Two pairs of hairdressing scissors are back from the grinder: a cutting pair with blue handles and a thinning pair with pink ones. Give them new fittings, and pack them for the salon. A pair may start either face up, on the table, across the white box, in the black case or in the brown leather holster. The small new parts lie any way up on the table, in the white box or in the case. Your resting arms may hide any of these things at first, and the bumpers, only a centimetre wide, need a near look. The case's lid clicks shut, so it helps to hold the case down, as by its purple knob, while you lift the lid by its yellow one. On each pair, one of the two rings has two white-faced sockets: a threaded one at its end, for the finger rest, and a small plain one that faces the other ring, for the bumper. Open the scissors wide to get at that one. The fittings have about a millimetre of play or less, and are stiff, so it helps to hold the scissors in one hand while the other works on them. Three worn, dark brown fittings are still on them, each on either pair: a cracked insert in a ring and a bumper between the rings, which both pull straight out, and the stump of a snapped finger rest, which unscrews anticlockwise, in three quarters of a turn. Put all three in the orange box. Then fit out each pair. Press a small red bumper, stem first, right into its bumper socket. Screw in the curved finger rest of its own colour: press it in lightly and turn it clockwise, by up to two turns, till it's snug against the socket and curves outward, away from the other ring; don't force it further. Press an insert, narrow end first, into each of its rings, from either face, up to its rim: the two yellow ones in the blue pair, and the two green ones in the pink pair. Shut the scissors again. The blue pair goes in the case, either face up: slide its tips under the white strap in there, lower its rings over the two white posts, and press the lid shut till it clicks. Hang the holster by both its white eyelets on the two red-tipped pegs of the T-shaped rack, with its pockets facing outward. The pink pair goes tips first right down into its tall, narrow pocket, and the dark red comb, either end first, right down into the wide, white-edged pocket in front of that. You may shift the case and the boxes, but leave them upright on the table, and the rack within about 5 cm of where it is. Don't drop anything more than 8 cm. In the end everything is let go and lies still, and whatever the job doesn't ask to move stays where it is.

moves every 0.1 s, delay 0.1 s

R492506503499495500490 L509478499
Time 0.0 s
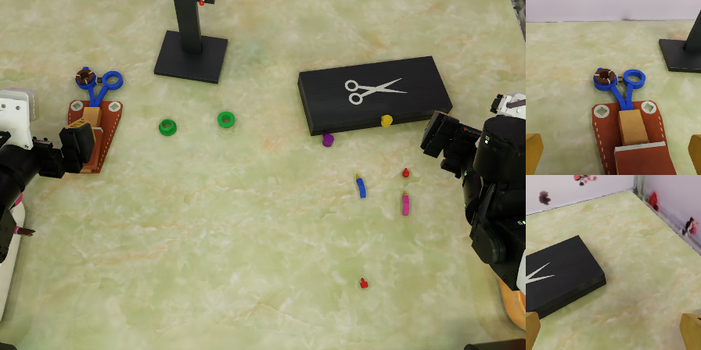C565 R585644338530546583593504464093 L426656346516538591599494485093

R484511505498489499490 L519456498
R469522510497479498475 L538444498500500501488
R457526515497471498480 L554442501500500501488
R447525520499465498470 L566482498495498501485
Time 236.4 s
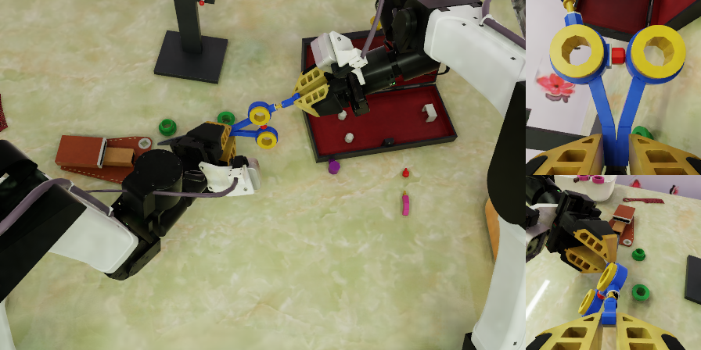C565 R517642347410541485479489597007 L493657343549523584526588460016

R494503500503500501493
R496501500503500501493
R497501500504499501493
R497501499504499501493
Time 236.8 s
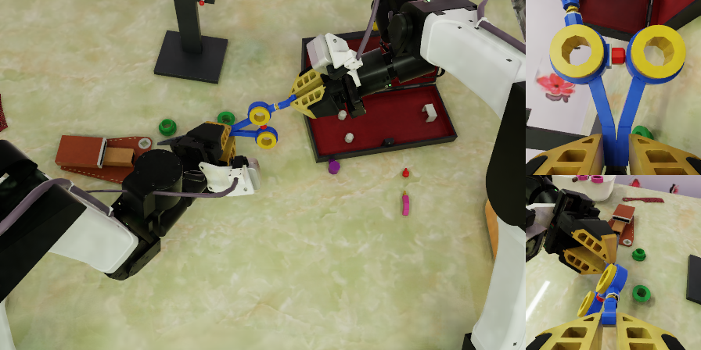C565 R517643347410541485479489597007 L493657343549523584526588460016

R497501499504499501493
R497501499504499501493
R498500499503499501493
R498500499
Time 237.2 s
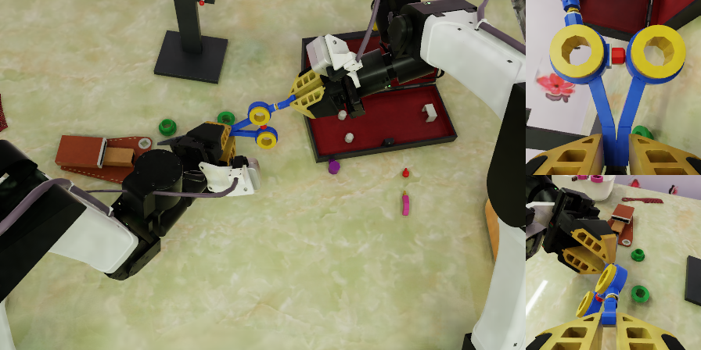C565 R516643347410541486479487597007 L493657343549523584526588460016

R498500499
hold
hold
hold
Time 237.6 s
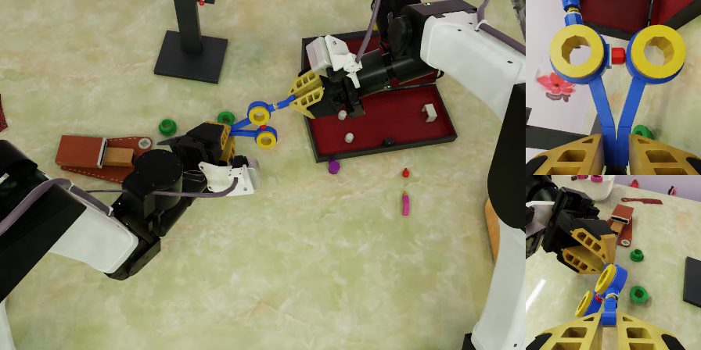C565 R516643347410541487479486597007 L493657343549523584526588461016

hold
R498501499
R498500499494503499493
R498500499487506498493
R498500499476512496493
R498500499466516494493
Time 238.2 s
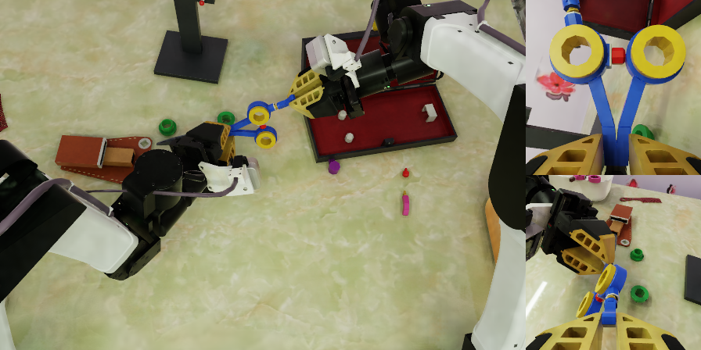C565 R516643347409540487483493598007 L493658343549523584526588461016

R498500500460519493493
R498500500456521493493
R498500500454522492493
R498500500454523492493
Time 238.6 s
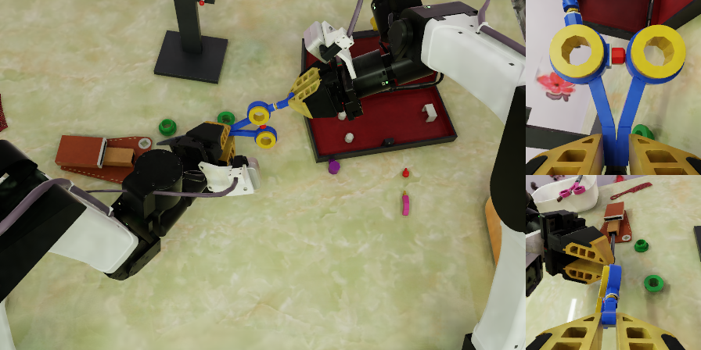C565 R516643347410541489502531595007 L493658343549523584526588461016

R498500500454523492493
R498500500454523492493
R498500501454523492493
R498500501454523492493
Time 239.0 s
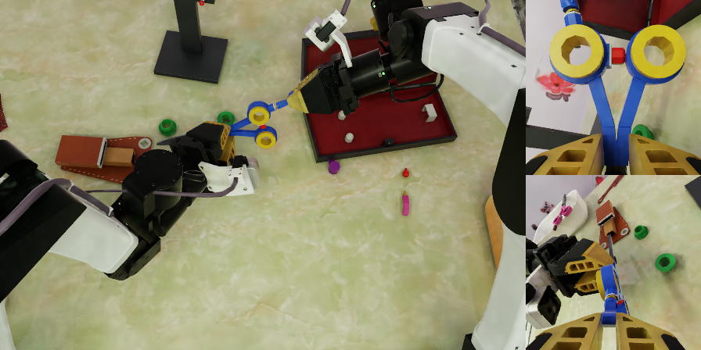C565 R516643348410543490522562575007 L493658343549523584526588461016

R498500501454523492493
R498500501454523492493
R498500501454523491493
R498501502454522491493
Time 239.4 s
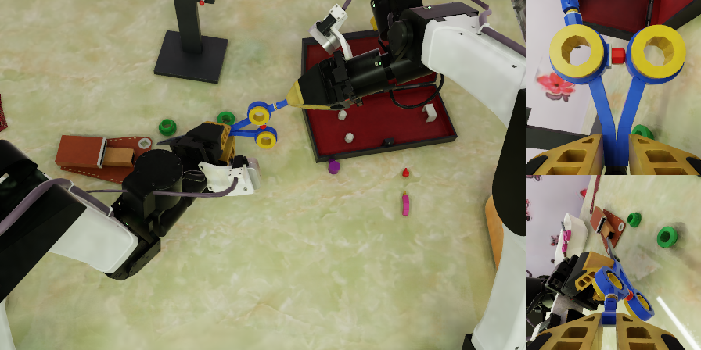C565 R516643348411545490539585536007 L493658343549523584526588461016

R498500502454522491493
R498500502454522491493
R499501502453523491493
R499502502452523492493
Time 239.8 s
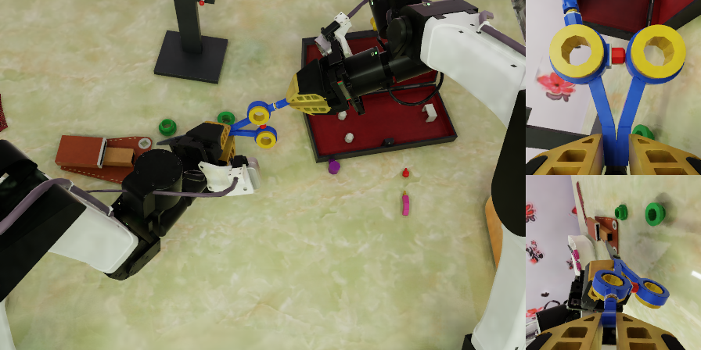C565 R516642348413548490549586485007 L493657343549523584526588461016

R499503502451523492493
R499504502451523492493
R499505502451523492493 L500502499
R499508502450523492493 L499504499
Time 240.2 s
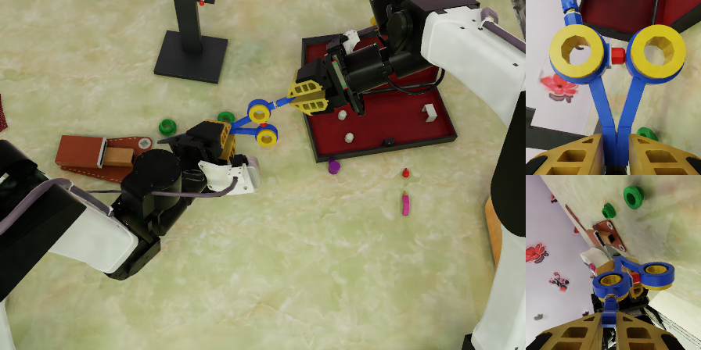C565 R516641348414549489547571448007 L493656343549521584527588462016

R499509502449523492493 L499505499
R499509502449523493493 L499505499
R499509502449523493493 L499505499
R500509501449524493493 L499505499
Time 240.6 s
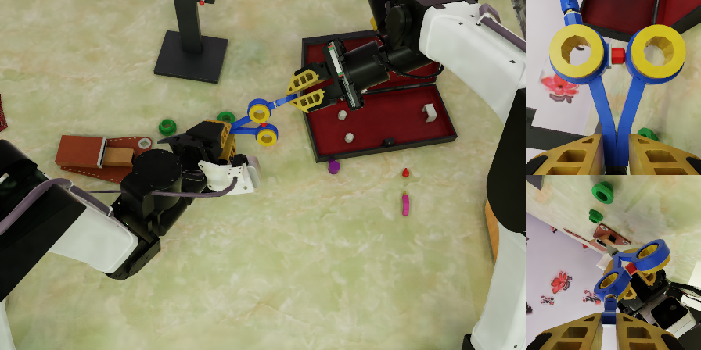C565 R516641348415550487536539415007 L493656343549521584527588462016

R500509501448524493493 L499504499
R500509501448524493493 L499504499
R500509501454521494493 L499504499
R500508501460517495493 L499503499
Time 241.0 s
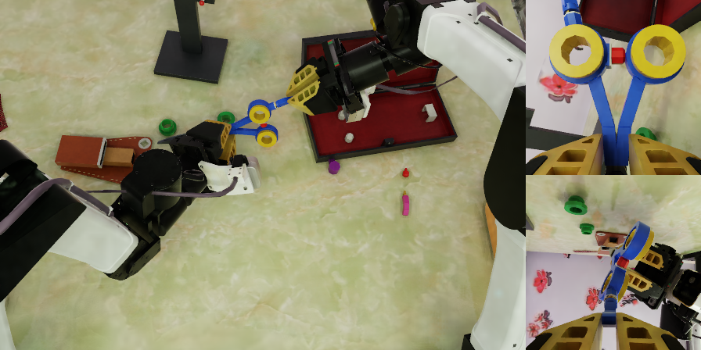C565 R516642348415550485517499401007 L493657343549522584527588461016

R500507501471512497493 L499502499
R501506502479508498493
R503505502485505500493
R505504502488503500493
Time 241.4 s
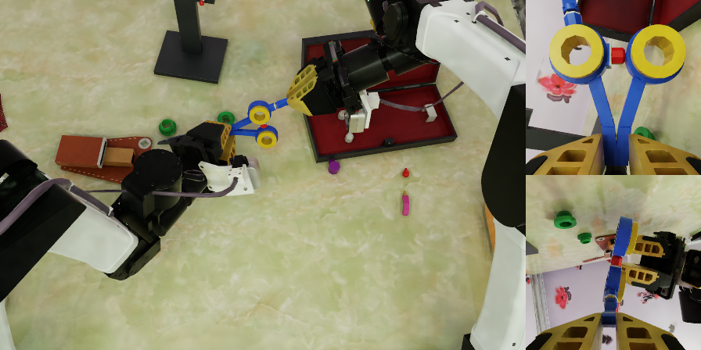C565 R516642348415550484506479403007 L493657343550522584526588461016

R505504502490502500493
R504504502490502501493
R504504502491502501493
R504504502491502501493
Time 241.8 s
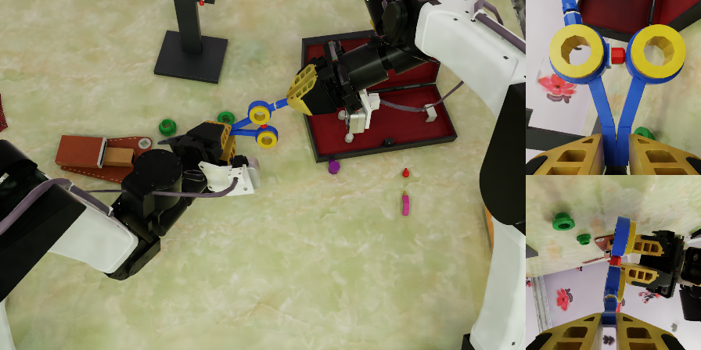C565 R516642348415550483506476403007 L493657343550522584526588461016

R504504502492502501493
R504504502492502501493
R504504502493502501493
R504502502495502501493
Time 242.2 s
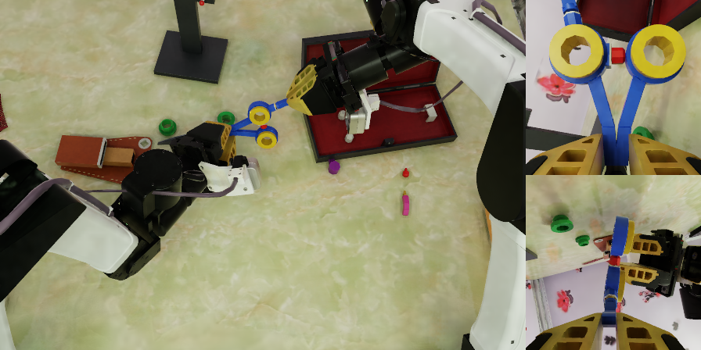C565 R516643348415549481506472404007 L493657343550523584526588460016

R503501501496502500493
R503501501
R502500501
hold
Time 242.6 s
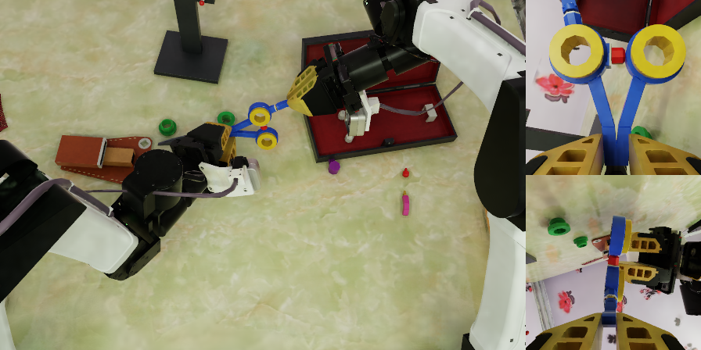C565 R516643348415548480505469405007 L494658343550523584526588460016

hold
hold
hold
hold
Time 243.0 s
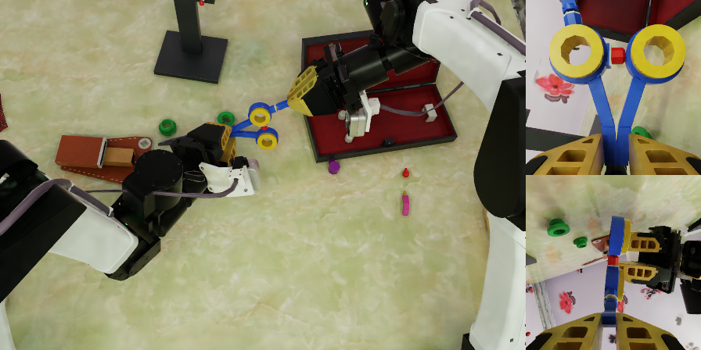C565 R516643348415548480504468405007 L494658343550524583526588460016

hold
R503499502
R505498502 L499498501
R505498502
R505499502
R504500502
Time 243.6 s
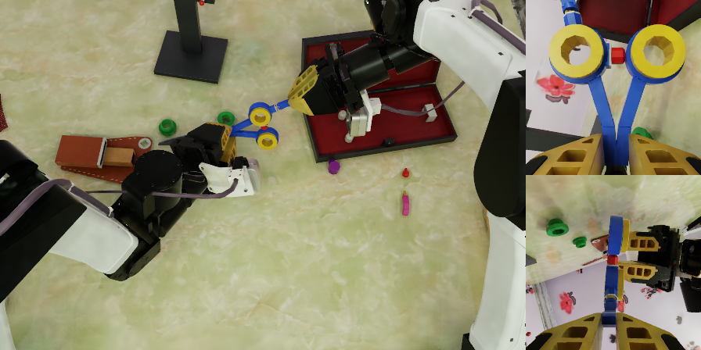C565 R516642347415548479504467406007 L494657343550523583526588460016

R504500502
R504500502
R504500502
R503500502
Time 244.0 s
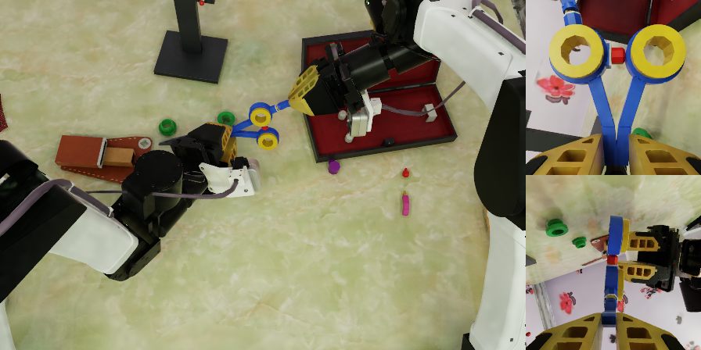C565 R516642347415548479504467406007 L494657343550523583526588460016

R503501503
R503501503
R502501503
R502501503
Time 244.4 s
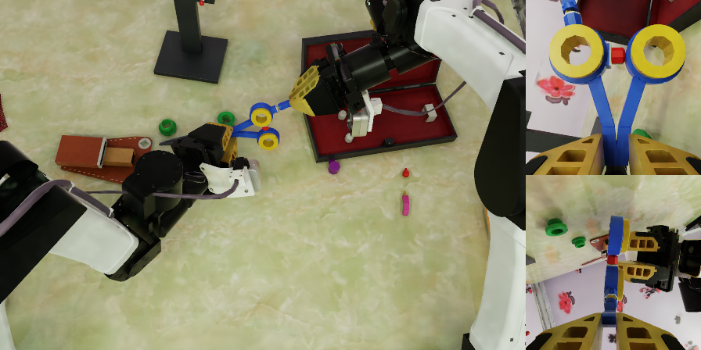C565 R517642347415548479505467406007 L494657342551523583526588460016

R502501503
R502501503
R502501503
R502501503
R502501503
R502501503
R502501502502500500533
R502501502502500500533
R500501501501500500524
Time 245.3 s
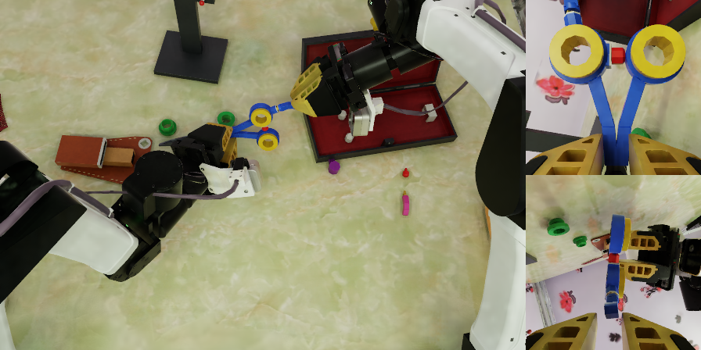C565 R519642349414548481503468405026 L494658342550524583525588459016

R489501494501497500500 L503494503502501498490
R484501490500495499500 L504491503503501497490
R487501491499496499500 L504491503503501497490
R494501495 L504491503503501497490
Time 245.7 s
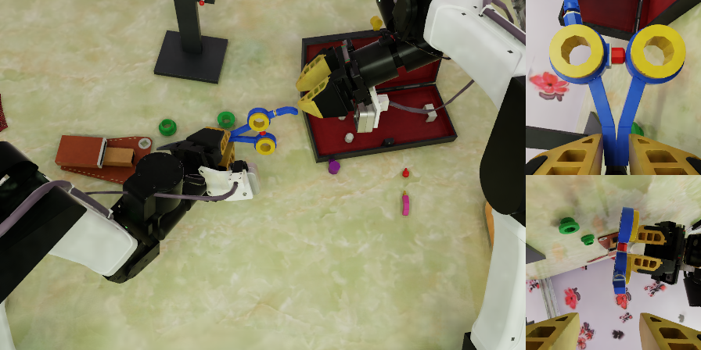C565 R518642349414548481504470405039 L493660342549526583524588458016

R500501498505497500500 L504491503503501497490
R502502500511494501500 L503492503503501497490
R501502500522489502500 L503492503503500498490
R501502500531484504500 L503495503
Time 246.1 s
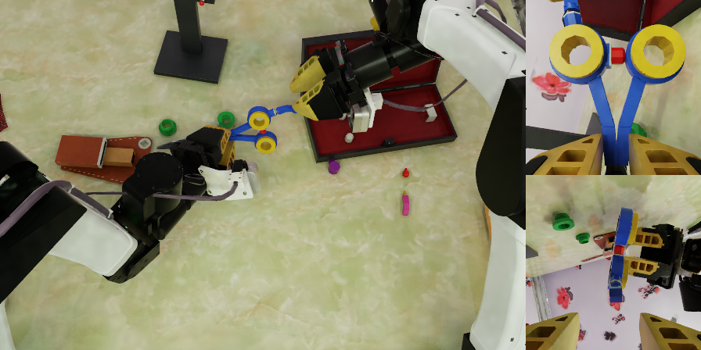C565 R517642349414548481509478403039 L493658342550524583525588460016

R500502500538481504500 L502497502
R499501500542479505500
R498501499544478505500 L500503500
R498500498545477505500 L500504500
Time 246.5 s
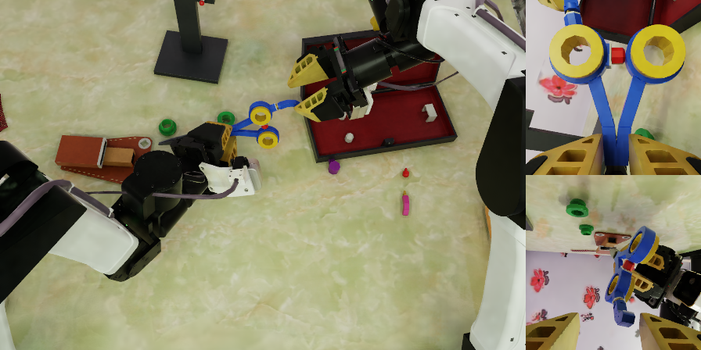C565 R517643349415549482525508403039 L494657343550522584526588461016

R499499497546477505500 L500503500
R499496498547476506500 L500503500
R499494497548476506500 L500503500
R499491498549476507500 L500503500
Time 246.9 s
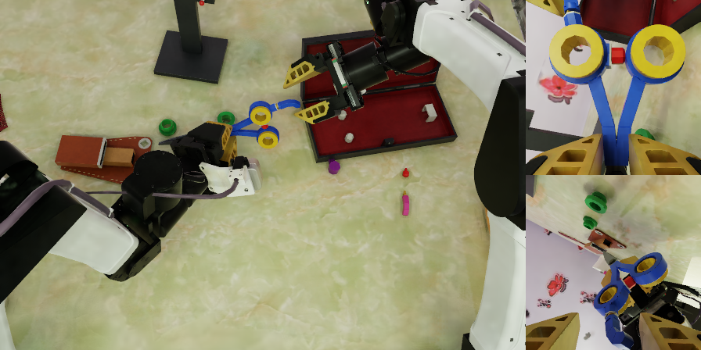C565 R516645349415550483544549425039 L494656343550522584526588461016

R499491497549476507500 L500504499
R499490498550476507500 L500504499
R499489498550476507500 L500503499
R498489497550476507500
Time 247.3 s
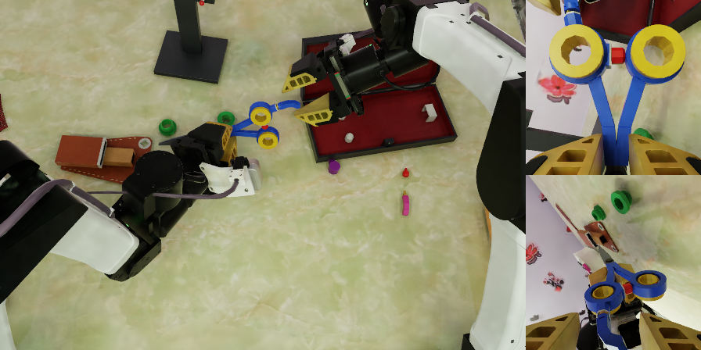C565 R516645349415550485552576462039 L494657343550522584526588461016

R498489497550476508500
R498490497550476508500
R498490498551476508500
R498489498551476509500
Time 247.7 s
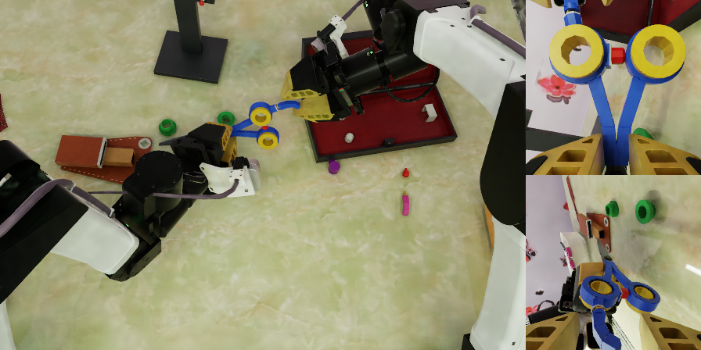C565 R516645348414550486549587508039 L494657343550522584526588461016

R498488498551475509500
R498488498551475510500
R497488498550475510500
R497488497549475511500
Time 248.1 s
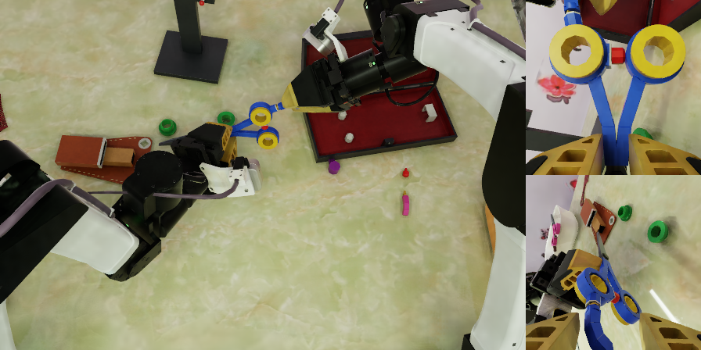C565 R516646348414549488536577553039 L494657343550522584526588461016

R497487496549474511500
R497487496549474512500
R496487495542477511500
R496488495535480510500
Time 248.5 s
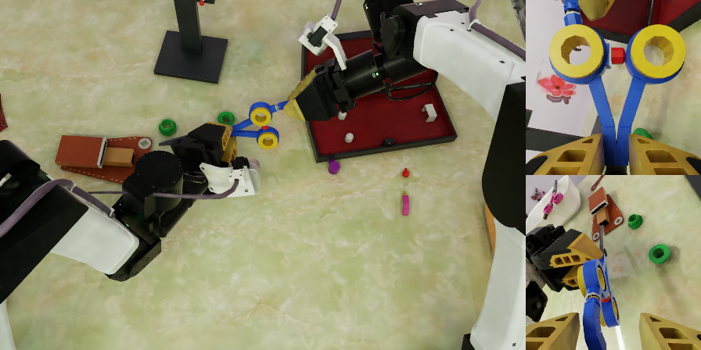C565 R516646348414549488518553583039 L494657343550522584526588461016

R497488495524487509500
R497488496515491507500
R497488496508495506500
R497489496505497505500
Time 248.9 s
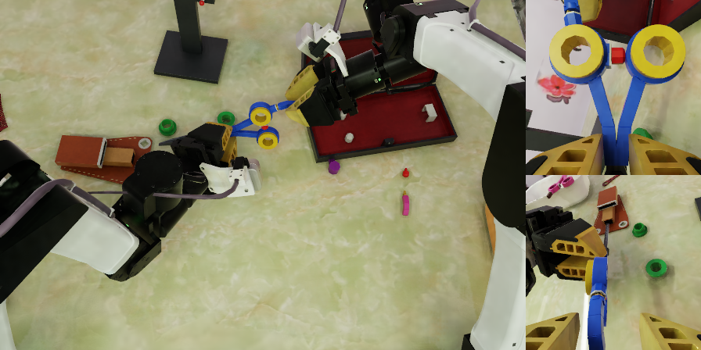C565 R515646348413548487504532595039 L494657343550522584526588461016

R497489496503498505500
R497489496502498505500
R497490496502499504500
R498491497501499503500
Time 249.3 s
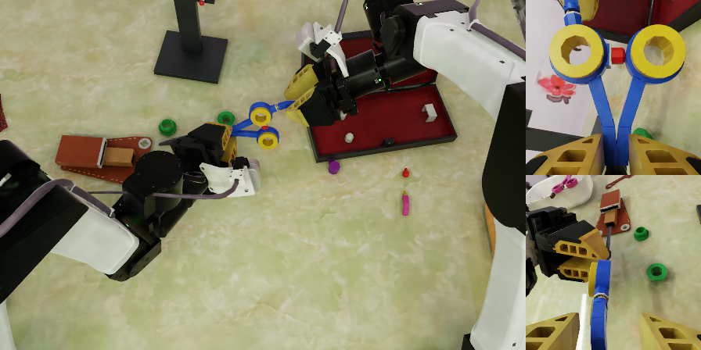C565 R515645348412545487501531595039 L494657343550522584526588461016

R499493497
R499494499
R500496500
hold
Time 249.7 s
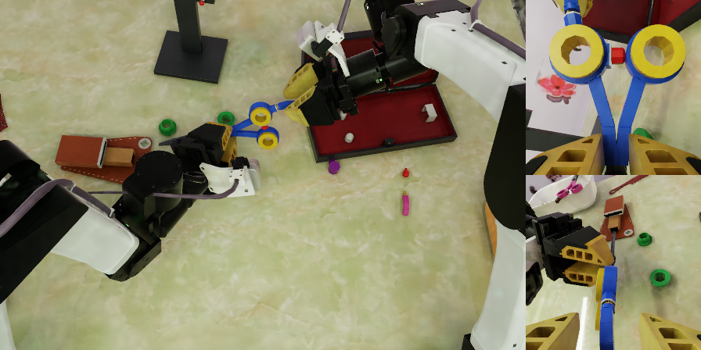C565 R515643347411544486500530595039 L494657343550522584526588461016

hold
hold
hold
R500501500500500499461
R500501500500500499461
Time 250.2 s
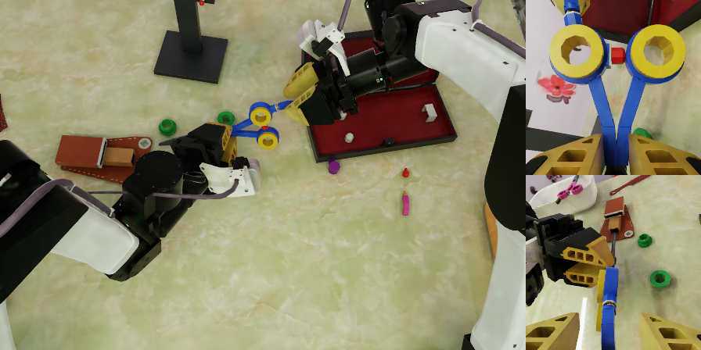C565 R515643347411544486500530595028 L494657343550522584526588461016

R500501500500500499482
R501500500500500500493
R501500500500500500493
R501500500500501500493
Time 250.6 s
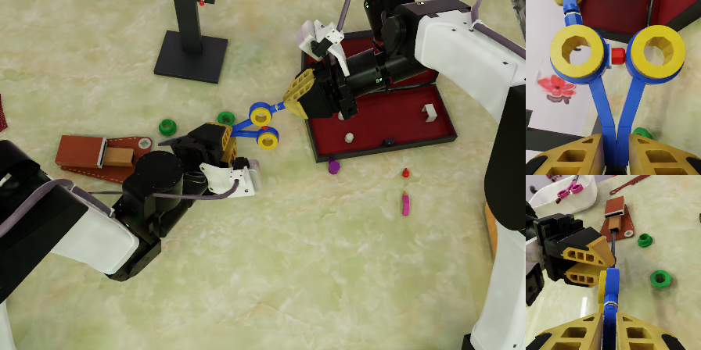C565 R515643347411544486500530595007 L494657343550523584525589461016

hold
hold
hold
hold
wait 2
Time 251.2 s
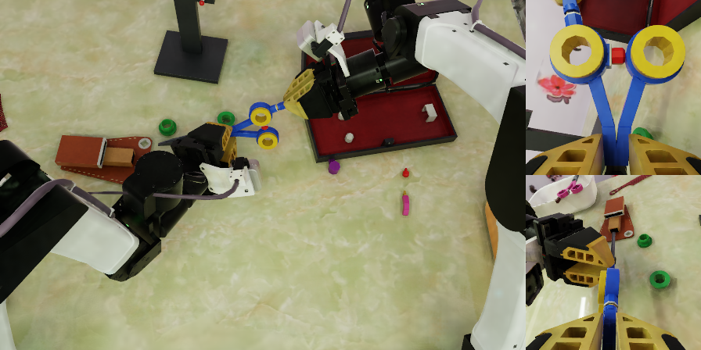C565 R515643347411544487500529596007 L494657343550523584525589461016

hold
R500500500493503499493
R500501501487506498493
R500501501477511496493
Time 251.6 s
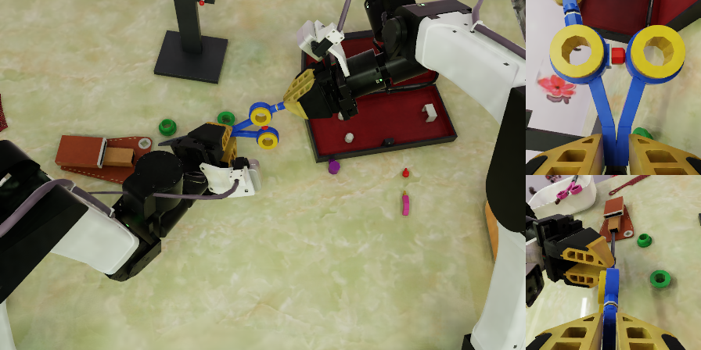C565 R515643347411544487502532595007 L494657343550523584526588461016

R500501501468516495493
R500501501462519494493
R500502501459520493493
R500502501458521493493
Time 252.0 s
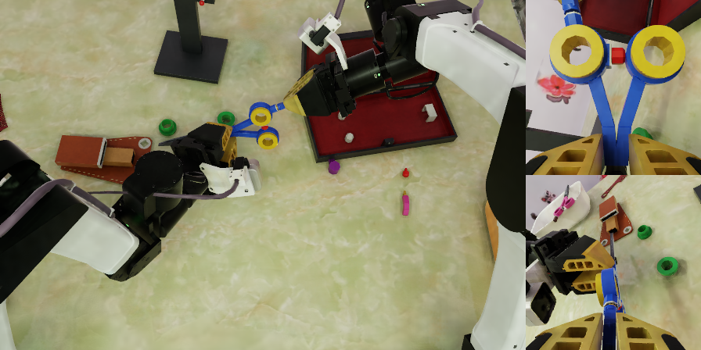C565 R515643347411544487519560578007 L494657343550523584526588461016

R500502501457521493493
R500502501456521493493
R500503501456521493493
R500503501456521493493
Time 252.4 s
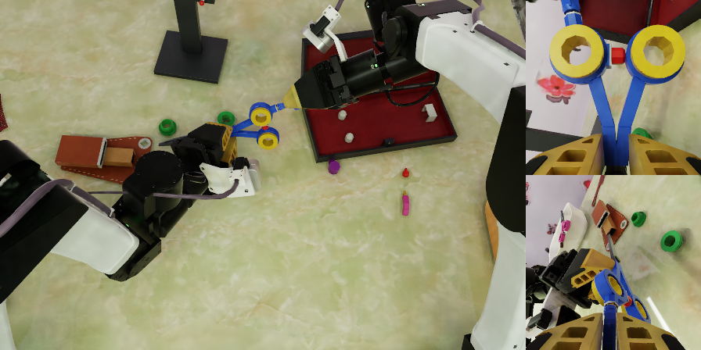C565 R515643347412545487535581547007 L494657343550523584526588461016

R500503501456522493493
R500503500455522493493
R500503500455522493493
R500503500456521493493
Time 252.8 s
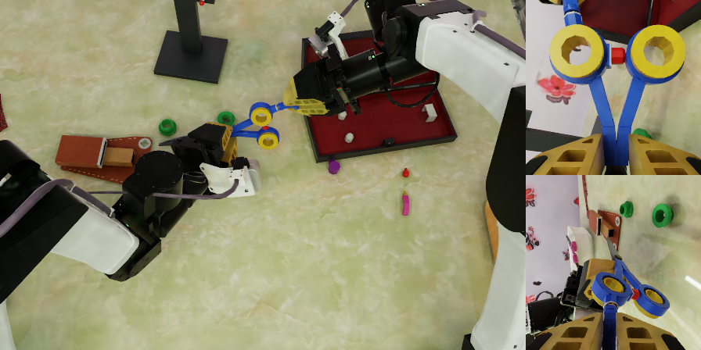C565 R515643347412546487546589503007 L494657343550522584526588461016

R500504500456521493493
R500504500456521493493
R500504499455521493493
R500504499455522492493
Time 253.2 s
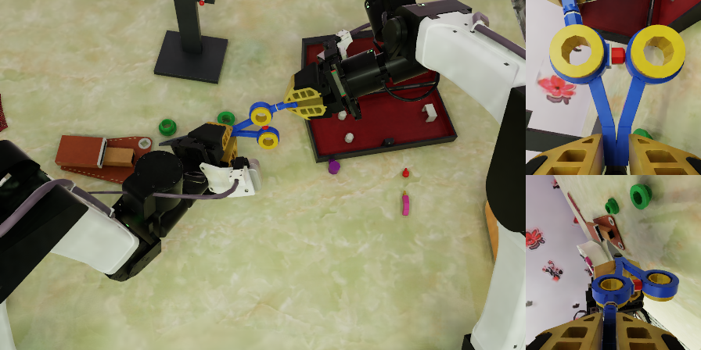C565 R515643347412546487546575453007 L494657343550522584526588461016

R500504499454522492493
R500504499454522492493
R500504499455521493493
R500504499455521493493
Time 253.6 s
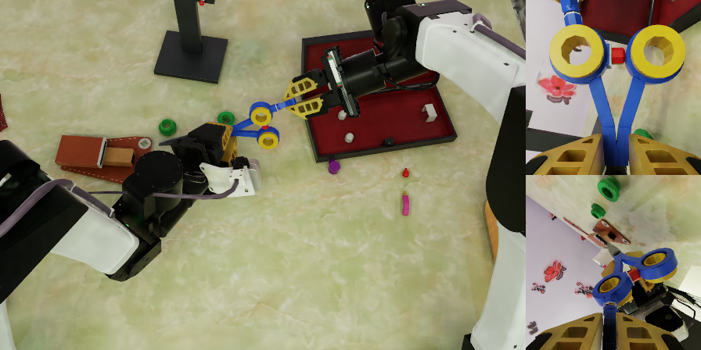C565 R515643347412546486538550422007 L494657343550522584526588461016

R500504498455521492493
R500504498454522492493
R500504498454522492493
R500504498459519493493
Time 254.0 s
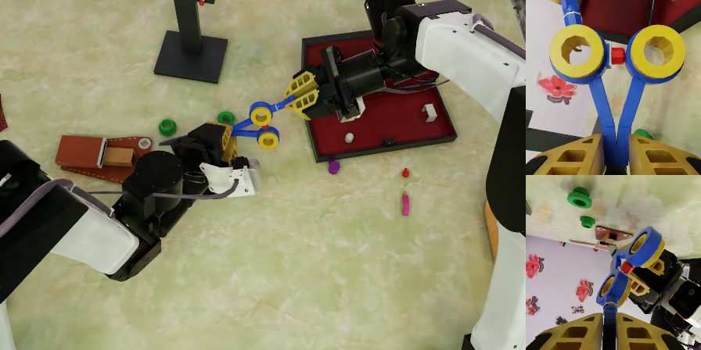C565 R515643347412546486522512403007 L494657343550522584526588461016

R500504498466516494493
R500504498477510496493
R500504498485506497493
R500503499491503498493
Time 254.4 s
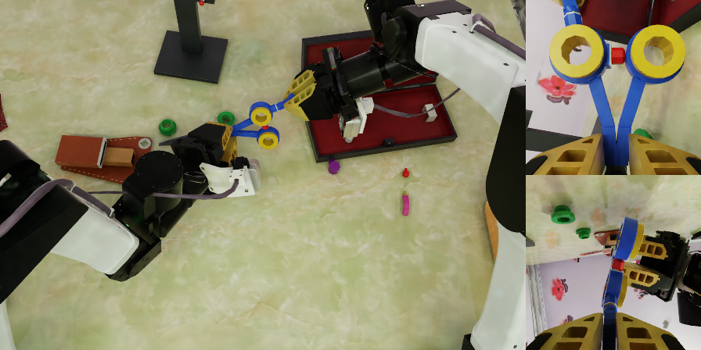C565 R515644347412546485508483402007 L494657343550522584526588461016

R500503498494502499493
R500503498495501499493
R500503498496501499493
R500503499
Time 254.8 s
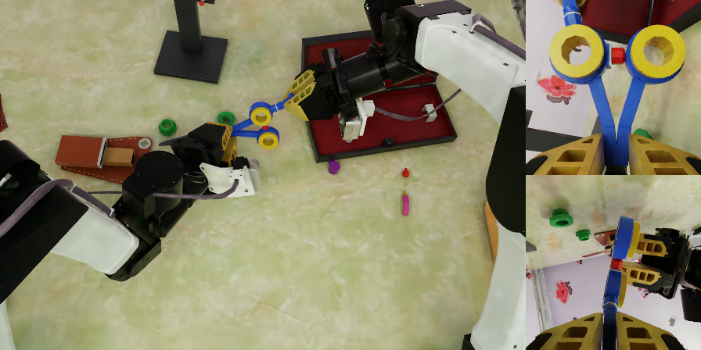C565 R515644347412546485506479402007 L494657343550522584526588461016

R500503499
R500503499
R500503499
R500503499
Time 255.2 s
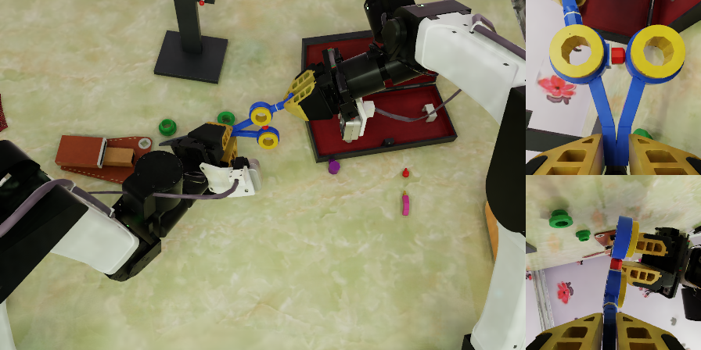C565 R515644347412546485505477403007 L494657343550522584526588461016

R500503499
R500503499
R500503499
R500503499
R500503499499499500533
R500502499499499500533
R499502500500499500524
R499502502 L501492503502500498490
R499502503 L502489503503500497490
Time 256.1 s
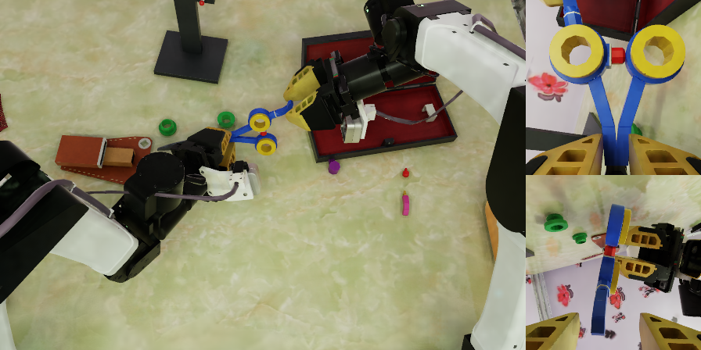C565 R515644346413546484505475403039 L493660342550527583523588458016

R499502503 L502489503503500497490
R499502503 L503490503503500497490
R499501503508497501500 L502490503503500497490
R499500502514494502500 L503490503503500497490
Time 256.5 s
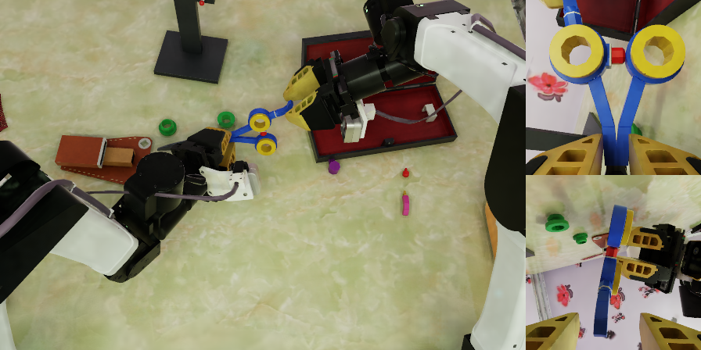C565 R515644346413546484505476403039 L493660342550527583523588458016

R499500502525488504500 L502490503503500497490
R499500503534484505500 L502491502503500497490
R500500503540481506500 L502493502502500498490
R500500503543479507500 L502495502
